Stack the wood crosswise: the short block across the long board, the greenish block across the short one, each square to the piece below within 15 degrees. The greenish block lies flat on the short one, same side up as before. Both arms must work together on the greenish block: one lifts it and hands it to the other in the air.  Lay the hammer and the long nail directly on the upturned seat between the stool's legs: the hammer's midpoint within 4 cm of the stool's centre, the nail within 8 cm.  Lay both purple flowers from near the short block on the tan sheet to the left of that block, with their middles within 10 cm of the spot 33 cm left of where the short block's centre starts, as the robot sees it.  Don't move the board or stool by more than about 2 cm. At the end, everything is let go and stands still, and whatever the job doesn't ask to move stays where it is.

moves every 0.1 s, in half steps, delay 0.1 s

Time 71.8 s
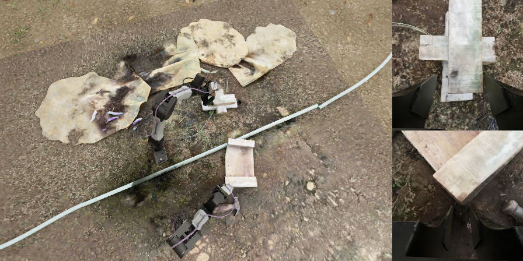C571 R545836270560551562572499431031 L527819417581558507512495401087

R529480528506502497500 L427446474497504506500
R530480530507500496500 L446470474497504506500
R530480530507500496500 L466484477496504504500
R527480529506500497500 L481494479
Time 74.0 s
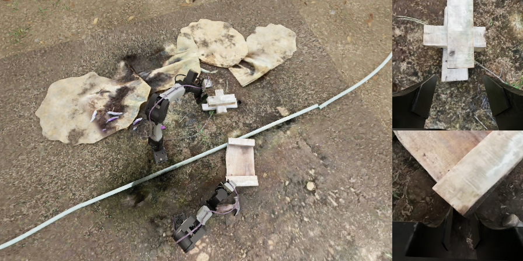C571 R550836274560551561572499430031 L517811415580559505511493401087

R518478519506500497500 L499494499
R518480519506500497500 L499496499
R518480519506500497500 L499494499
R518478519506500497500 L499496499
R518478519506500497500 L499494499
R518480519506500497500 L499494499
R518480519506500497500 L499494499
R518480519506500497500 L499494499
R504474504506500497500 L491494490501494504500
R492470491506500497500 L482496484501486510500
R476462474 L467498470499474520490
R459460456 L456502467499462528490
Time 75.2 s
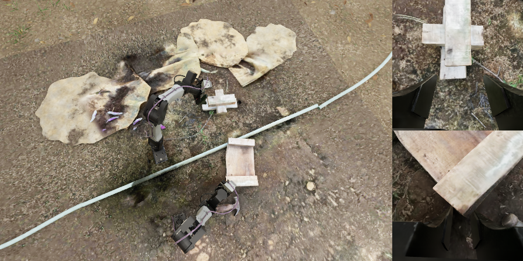C571 R549835274561550562572499430031 L515810413580560507513494401085

R467450443494514508507 L444510459494450538486
R479442435485526519507 L434516458491442544492
R494436429479542530513 L421528467487436548487
R505434422474550537508 L409540475484432547491
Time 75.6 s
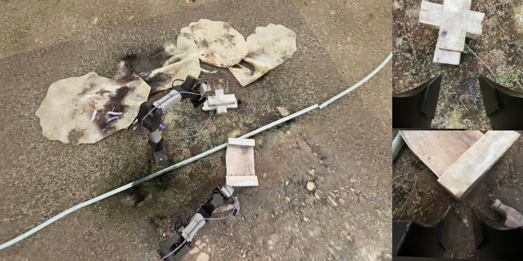C571 R546823268565548559567499426039 L509808405568571518531495405068

R501466409471556546511 L400548480481430547487
R492498396470558550506 L397550480478430547492
R486520388471562551509 L399544479477432546487
R488522389474562551506 L399540476476434544491
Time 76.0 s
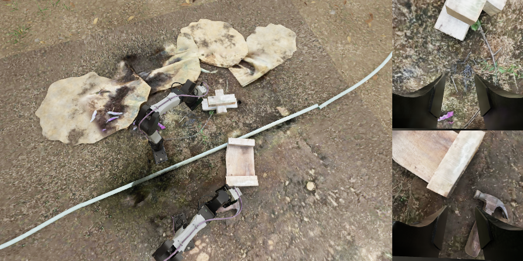C571 R548814259568562539549501413051 L497813400546585527557494418053

R491524399480560549508 L399546473476436541487
R491526405484556545505 L399552473474436540492
R489542429489542535500 L414574481479448533493
R491556451492528524500 L434592487485460528500
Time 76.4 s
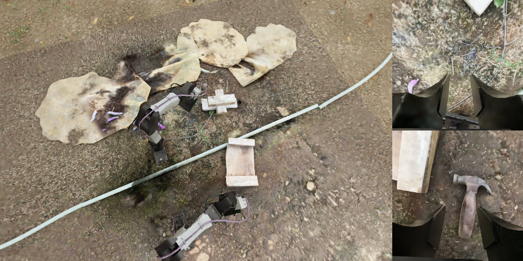C571 R550818247561578515523500403059 L485819396527593524577495436038

R491542473495516515500 L456602494491474522500
R491526478495512510500 L477600508496482517500
R496508484498508504500 L489566521505486512500
R498502486500508503500 L493538528508490509500
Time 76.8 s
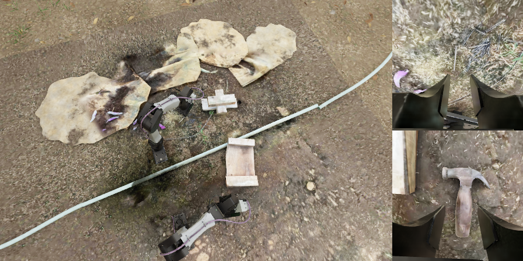C571 R549824244556582509517499401059 L479831391517597517583495445036

R498502486500508503500 L495520527510490507500
R498502486498508504500 L491518522508492509500
R498502486498508504500 L488518516505492512500
R498502486498506504500 L487518515505492512500
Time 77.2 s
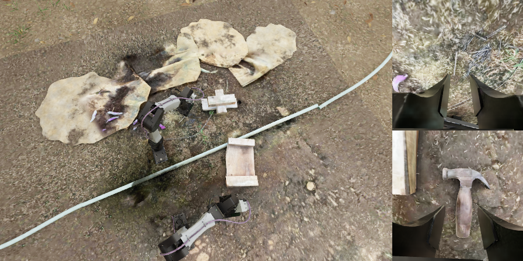C571 R549823244557582509517499401059 L480833393518596519584495445036

R498502486498506504500 L485518514504492513500
R498502486498506504500 L485518514504492513500
R496502487498506504500 L485518514504492513500
R496502487498506504500 L485518514504492510500
R495502488498506504500 L487518512502492511500
R495502488498504504500 L488516511504494510500
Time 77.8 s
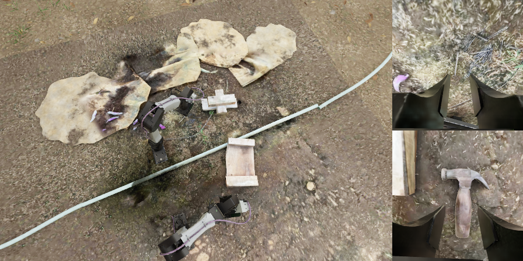C571 R549823243557582509516500401059 L480833393517596520584497446036

R495502488498504504500 L490516509502494509500
R495502488498504504500 L490514509502494509500
R495502491 L490514509502494509500
R495502491 L490514509502494509500
R495502491 L490514509502494509500
R495502491 L491514508502496509500
R493502493 L491514508502496509500
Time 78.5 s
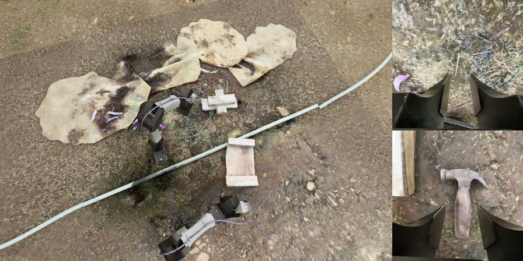C571 R549823243557582508515500401059 L479833394516596521585498447036

R493502493 L493512507501496507500
R493502493 L494510505503496506500
R493502493 L494508505
R493502493 L494508505
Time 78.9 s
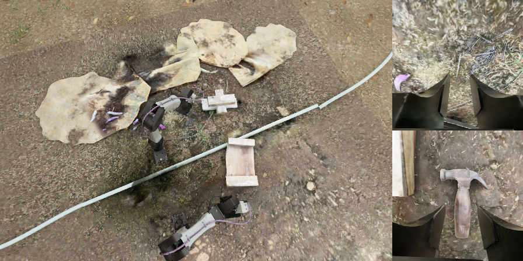C571 R549823243557582508515500401059 L479834394515597521585499447036

R493502493 L494508503
R493502493 L494508503
R493502495 L494508503
R494500497 L494508503
R496500498 L494508503
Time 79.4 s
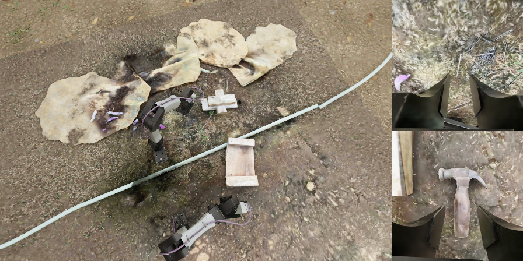C571 R549824242556583507514499401059 L479834394514597522585499448036

R496500498 L496508501
L497508500
L497504500
L499502501
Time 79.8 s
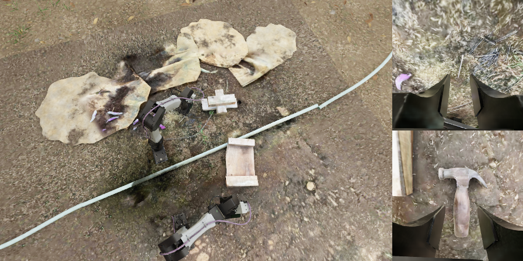C571 R549824242556583507514499401059 L478835395512597522586501449036

hold
hold
hold
hold
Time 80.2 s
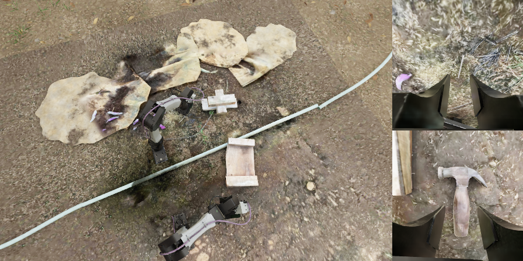C571 R548824242555583507514499401059 L478835395512597523586501449036

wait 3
R503514500
R503532497499502499500
R506552497
R514568498
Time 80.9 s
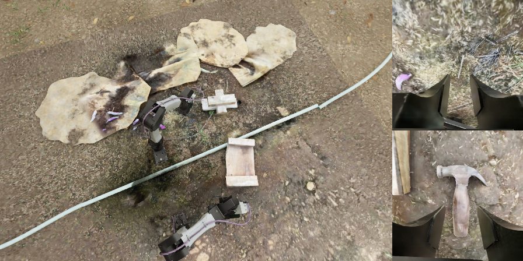C571 R548826241554584506514499401060 L478835395512597522586501449036

R523564501
R529554505505502493500
R529540508505502490500
R525534510505500490500
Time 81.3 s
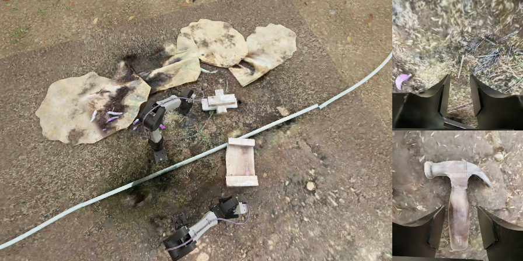C571 R548836240552585504512497401060 L478835395512597522586501449036

R518522508505498490500
R514514506505498493500
R507512502502498496460
R506512500500498497460
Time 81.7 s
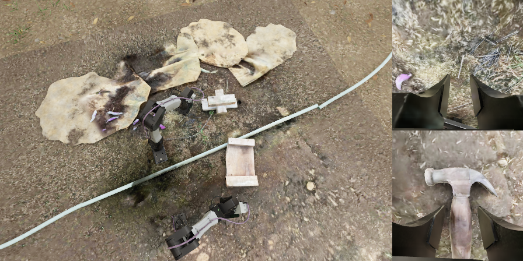C571 R550838241555583506512499401052 L478835395512597522586501449036

R503512500500498497460
R503512500501498499464
R503512500501498499464
R503512500501498499464
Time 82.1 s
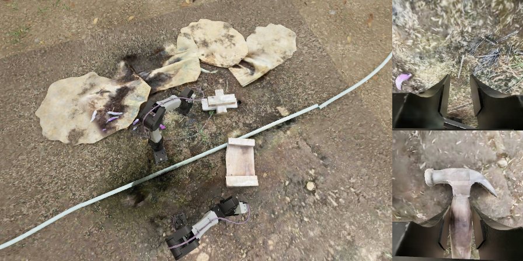C571 R550838241555583506512499401038 L478835395512597522586501449036

R503512500
R503512500
R503510500
R503510500
R503512500
R503512500
R503510500
R503510500
R503490500
R503470500
R503436500
R503402500
R510352505503498494490
R522312515508498488490
R533312548508498485490
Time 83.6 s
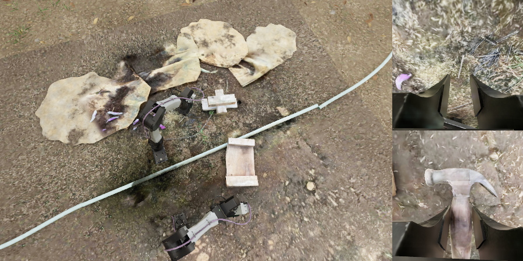C571 R548828240551586503512497401038 L478835395512597522586501449036

R532334574506496486490
R537396610503496489490
R541450636499498490490
R549482648499500490490
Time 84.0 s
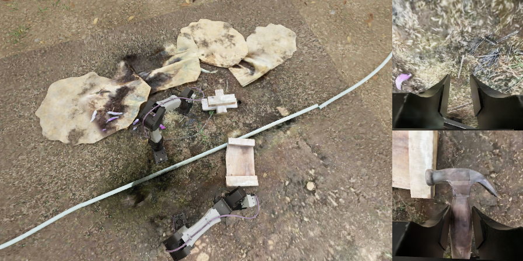C571 R555806253555583508515500401038 L478835395512597522586501449036

R559480652502504485490
R571462657507506478490
R578448662510506472490
R578448665511506471490
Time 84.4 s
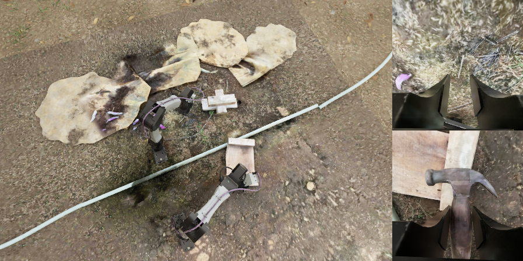C571 R561810278553584507519496402038 L478835395512597522586501449036

R571454660508506473490
R564480634507506478490
R558504610504506480490
R543526561502506485490
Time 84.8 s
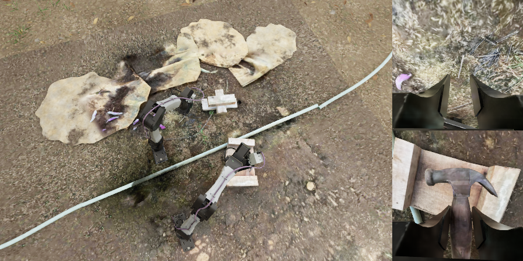C571 R571811304559580511520499402038 L478835395512597522586501449036

R537534531502506485490
R532530517505506485490
R537526520509506481490
R539506524511506479490
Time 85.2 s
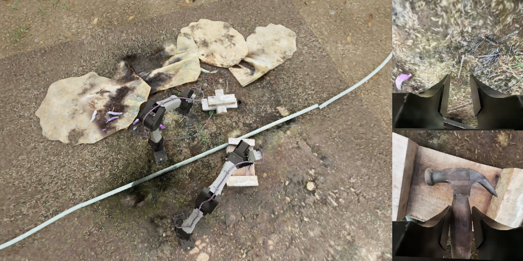C571 R572822307557582508520495402038 L478835395512597522586501449036

R537492526511504479490
R534476525511504479490
R532470523511504479490
R529470520509504481490
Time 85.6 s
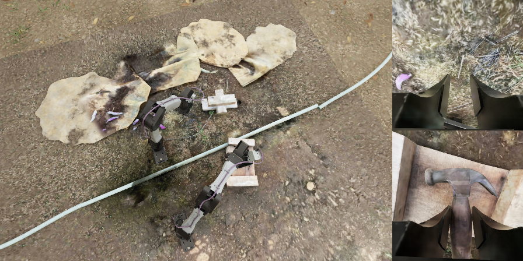C571 R573826308558581509520496402038 L478835395512597522586501449036

R528472515508504482490
R528470515508504482490
R526470517508504482490
R526470517508504482490
R526470517508504482490
R526470517508504482490
R526470517508504482490
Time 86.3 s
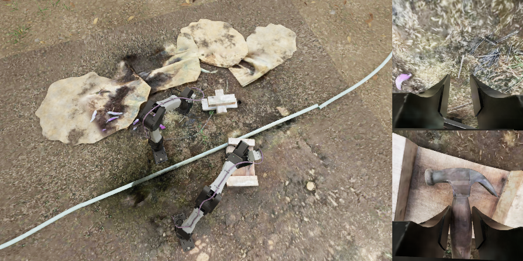C571 R573826308559580509520496402038 L478835395512597522586501449036

R524472514508504485490
R518476511506502489490
R512480508505502493490
R508482506503500494490
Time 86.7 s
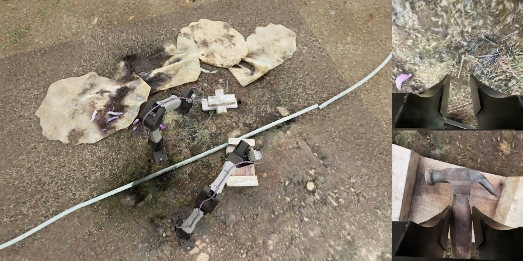C571 R576824309563577509518497402038 L478835395512597522586501449036

R507484507503500494490
R507484507
R507484507
R507484507
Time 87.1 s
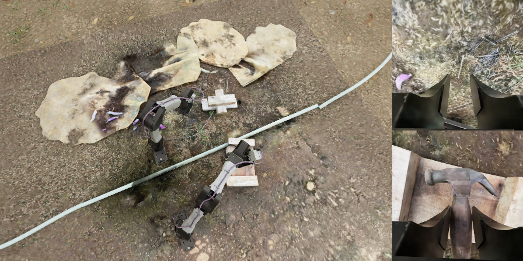C571 R576824309563577509518497402038 L478835395512597522586501449036

R507484507
R505484506
R505484506
R505486506
R505486506
R503492506
R501498504
R498504504
R497508503
R497506503
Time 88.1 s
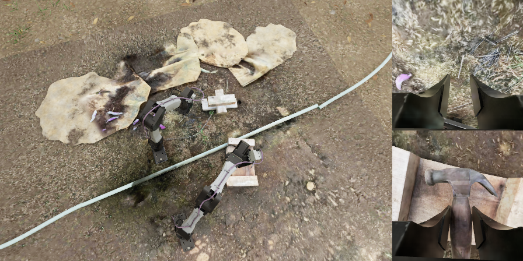C571 R576825309564577509518497402038 L478835395512597522586501449036

R497502506
R497500506
R495498507
R494498508
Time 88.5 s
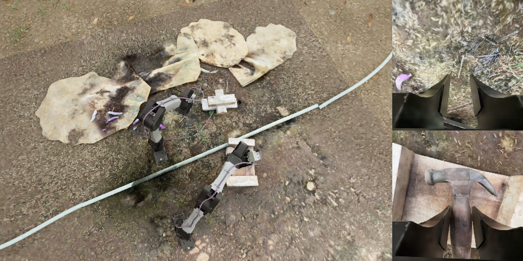C571 R576829308563577508518496402038 L478835395512597522586501449036

R494498508506500497490
R491500508506500497490
R490498509506500497490
R491498511506500497490
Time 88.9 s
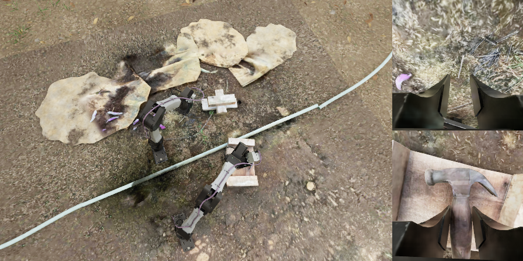C571 R575832308563577508518496402038 L478835395512597522586501449036

R491496511507500496490
R492496512507500496490
R491500511507500496490
R487504509506498497490
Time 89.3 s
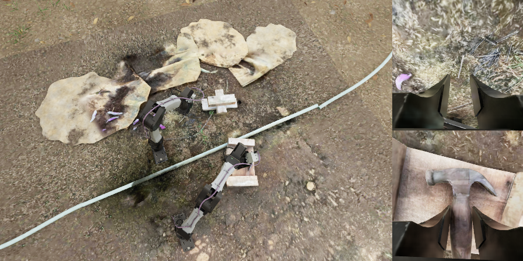C571 R575833308564576508517496402038 L478835395512597522586501449036

R500500500500500500490
R500500500500500500490
hold
hold
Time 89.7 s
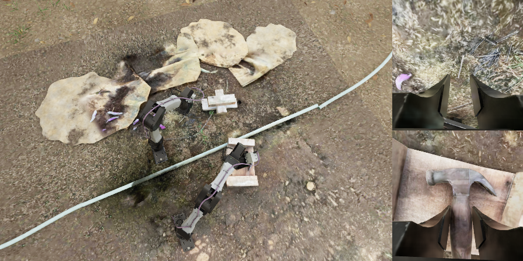C571 R575833308565575508517496402038 L478835395512597522586501449036

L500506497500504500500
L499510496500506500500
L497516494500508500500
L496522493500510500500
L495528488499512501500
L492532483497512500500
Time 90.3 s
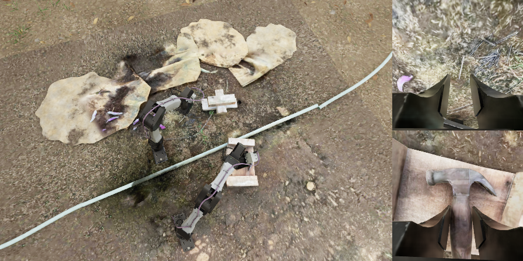C571 R575833308565575508517496402038 L478835395513596523585502447036

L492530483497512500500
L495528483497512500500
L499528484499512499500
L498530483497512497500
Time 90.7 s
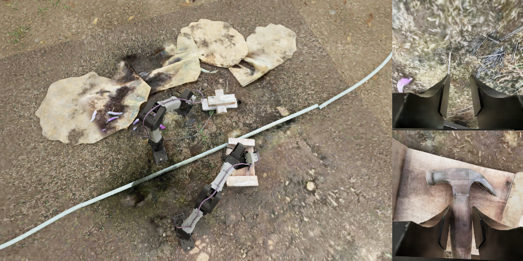C571 R575833308565575508517496402038 L477838394512597523582503443036

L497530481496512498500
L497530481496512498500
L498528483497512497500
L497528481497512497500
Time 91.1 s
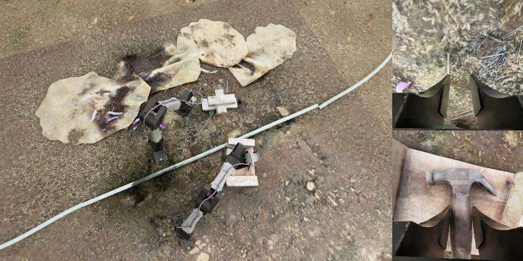C571 R575833308565575508517496402038 L477841393513597522580502440036

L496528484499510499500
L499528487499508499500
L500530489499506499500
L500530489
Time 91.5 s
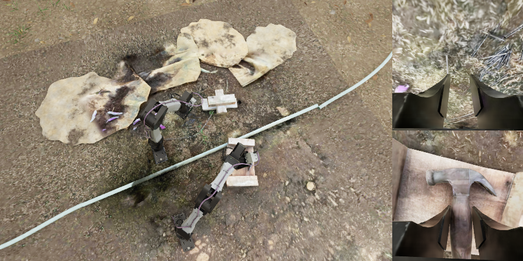C571 R575833308565575508517496402038 L476844393514597522578503438036

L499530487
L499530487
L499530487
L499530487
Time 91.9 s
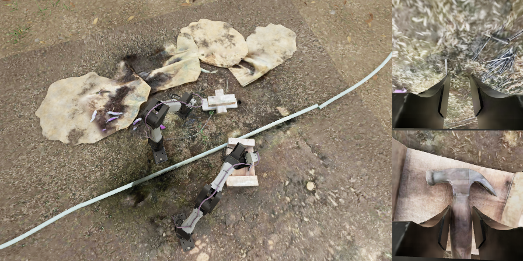C571 R575833308565575508517495402038 L476846393514597522578503438036

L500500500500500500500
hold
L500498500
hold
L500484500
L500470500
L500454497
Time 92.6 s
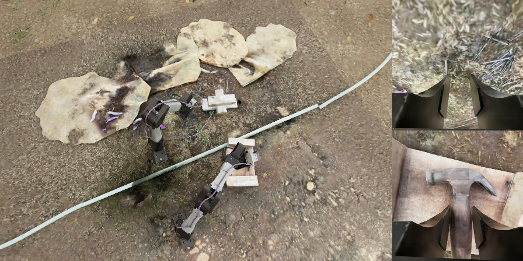C571 R575833308565575508517495402038 L477846393514596522578503438036

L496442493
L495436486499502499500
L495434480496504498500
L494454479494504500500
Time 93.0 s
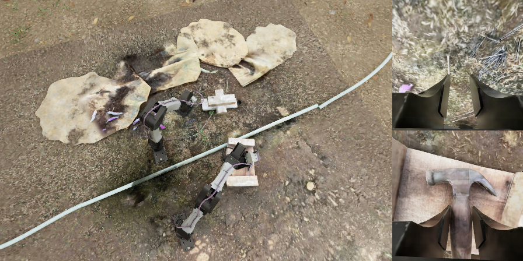C571 R575833308565575508517495402038 L477839394515596523578503438036

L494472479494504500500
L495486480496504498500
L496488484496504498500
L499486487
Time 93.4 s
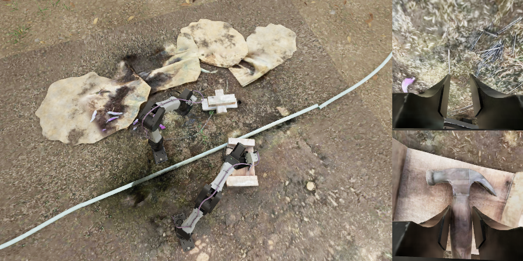C571 R575833308565575508517495402038 L477836393514597521578502437036

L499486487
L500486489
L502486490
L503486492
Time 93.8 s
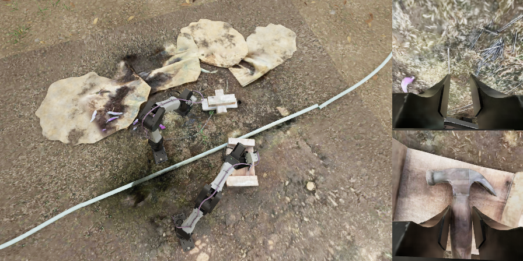C571 R575833308565575508517495402038 L476837392513597520578502437036

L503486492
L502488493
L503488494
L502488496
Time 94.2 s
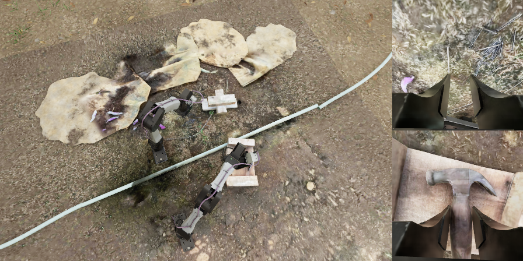C571 R575833308565575508517496402038 L476836392514597520578502437036

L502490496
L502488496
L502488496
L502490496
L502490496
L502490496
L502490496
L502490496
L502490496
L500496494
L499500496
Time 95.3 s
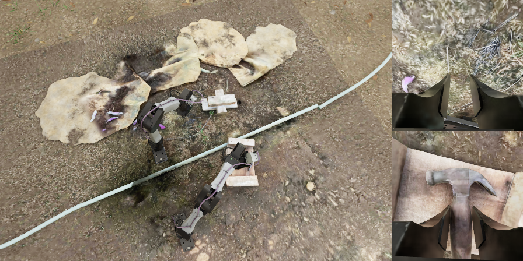C571 R575833308565575508517496402038 L477835392515597520577501436036

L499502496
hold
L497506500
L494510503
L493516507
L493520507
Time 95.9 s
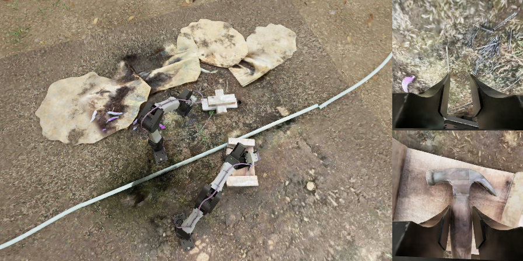C571 R575833308565575508517496402038 L477835392516597520577501436036

L488524508499502501500
L488530511
L488534511
L490538509
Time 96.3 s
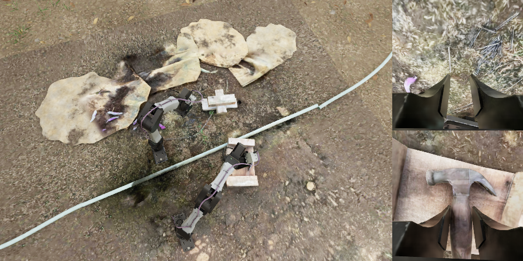C571 R575833308565575508517496402038 L476835393516597521576501435036

L491536505
L490538504
L488538505
L487542507496500501500
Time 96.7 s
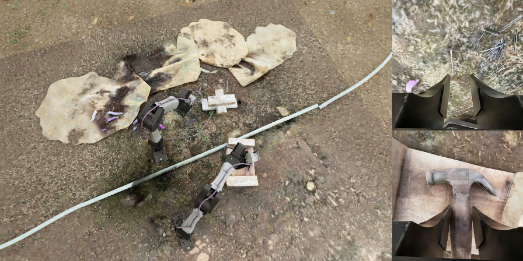C571 R575833308565575508517496402038 L476836394516596521575501434036

L486542508
L487542507
L487542507
L486542505
